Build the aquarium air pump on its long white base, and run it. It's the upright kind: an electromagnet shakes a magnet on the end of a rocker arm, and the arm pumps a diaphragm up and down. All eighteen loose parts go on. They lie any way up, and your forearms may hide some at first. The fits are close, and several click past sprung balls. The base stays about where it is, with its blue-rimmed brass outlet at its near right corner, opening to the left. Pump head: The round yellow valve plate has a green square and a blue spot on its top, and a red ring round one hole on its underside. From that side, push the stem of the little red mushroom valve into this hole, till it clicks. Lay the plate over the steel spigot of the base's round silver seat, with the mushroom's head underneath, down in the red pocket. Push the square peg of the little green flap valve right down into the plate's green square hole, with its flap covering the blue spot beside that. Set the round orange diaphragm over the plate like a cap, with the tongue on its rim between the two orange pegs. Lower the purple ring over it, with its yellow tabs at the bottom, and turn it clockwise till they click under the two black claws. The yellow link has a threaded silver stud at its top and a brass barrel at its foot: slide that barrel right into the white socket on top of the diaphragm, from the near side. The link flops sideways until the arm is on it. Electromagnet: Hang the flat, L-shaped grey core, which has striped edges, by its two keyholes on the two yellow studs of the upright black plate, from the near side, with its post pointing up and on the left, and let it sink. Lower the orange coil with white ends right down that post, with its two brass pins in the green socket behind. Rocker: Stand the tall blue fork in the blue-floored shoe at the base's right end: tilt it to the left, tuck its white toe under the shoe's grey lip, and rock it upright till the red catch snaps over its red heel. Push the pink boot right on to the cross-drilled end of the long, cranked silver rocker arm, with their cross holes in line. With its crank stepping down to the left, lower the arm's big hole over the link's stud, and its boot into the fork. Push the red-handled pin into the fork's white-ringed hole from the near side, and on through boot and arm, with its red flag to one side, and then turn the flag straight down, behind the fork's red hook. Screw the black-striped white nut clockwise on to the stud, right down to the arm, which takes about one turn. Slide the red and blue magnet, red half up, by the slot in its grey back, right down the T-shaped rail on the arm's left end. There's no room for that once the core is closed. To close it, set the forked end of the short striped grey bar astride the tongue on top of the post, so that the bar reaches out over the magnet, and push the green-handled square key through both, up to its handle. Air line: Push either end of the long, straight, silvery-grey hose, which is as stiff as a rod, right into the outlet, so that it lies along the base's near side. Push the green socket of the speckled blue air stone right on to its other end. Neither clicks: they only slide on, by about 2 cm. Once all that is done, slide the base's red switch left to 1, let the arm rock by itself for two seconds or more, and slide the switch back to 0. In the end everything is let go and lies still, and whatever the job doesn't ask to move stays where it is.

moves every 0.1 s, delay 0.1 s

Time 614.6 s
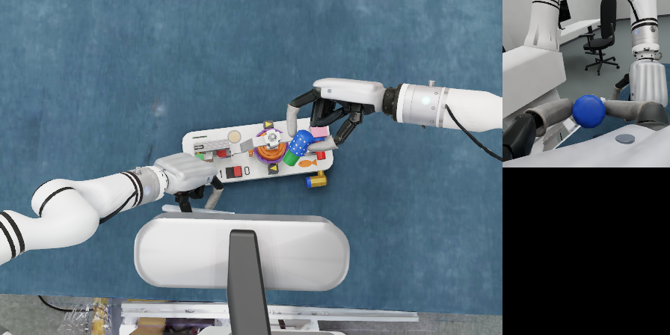C581 R518698290432511428431522569028e605675242 L479740265540559430552548571013e402644238

L516485504486490496492
L519481505485489495492
L518481504485490495492
L518482504484490495492
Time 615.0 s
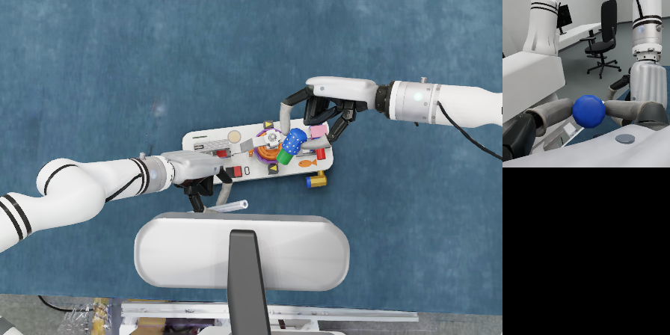C581 R517698290432510428431524568028e604675243 L486732266554541426545560566012e405645242

L518482505484489495492
L518482505484489495492
L518482504484490496492
L517483503486491496492
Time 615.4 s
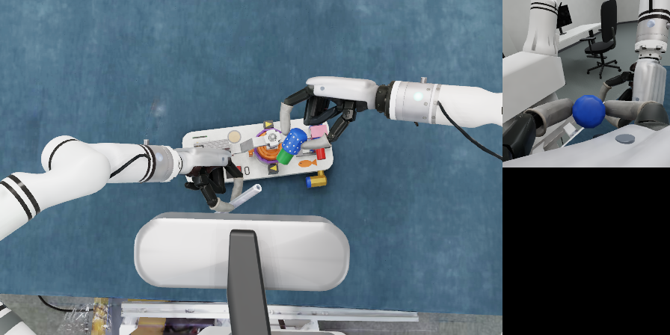C581 R517698290432510428431524568028e604675243 L492726267566522428539571558012e408646245

L514486503489493496492
L511489503490494497492
L507494502494496498492
L506495502496497498492
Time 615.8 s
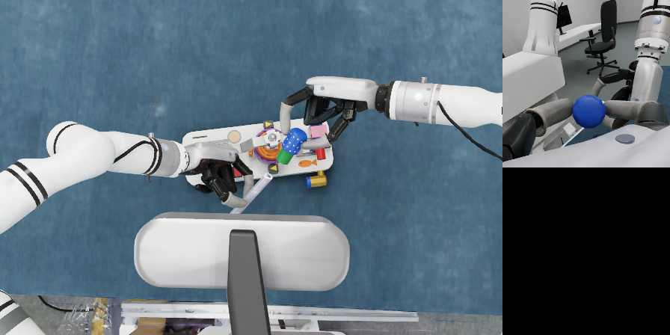C581 R517698290432510428431524568028e604675243 L497721268574509433537578551012e410647247

L506494502495497498492
L506494502495497499492
L506494501495497499492
L505495501496497499492
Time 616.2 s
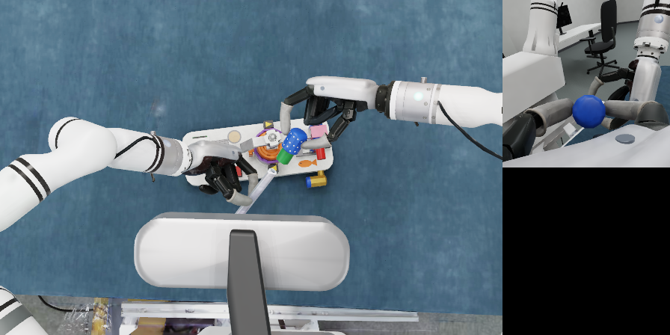C581 R517698290432510428431524568028e604675243 L499718269577503436536581547012e411647248

L505496502495496498492
L504497501496497499492
L502499500
hold
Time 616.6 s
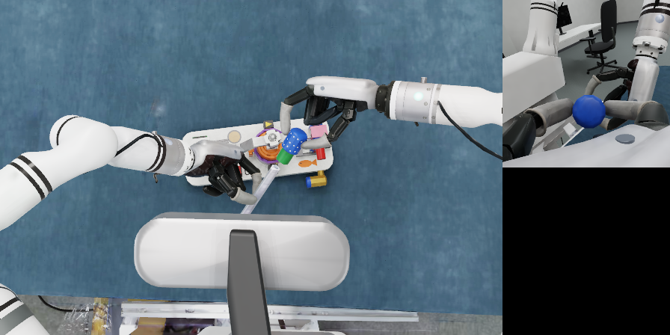C581 R517698290432510428431524568028e603675243 L501716269579498439535583544012e412647248

hold
hold
R498503498501497504490
R496506496503494507490
R494505494501496505490
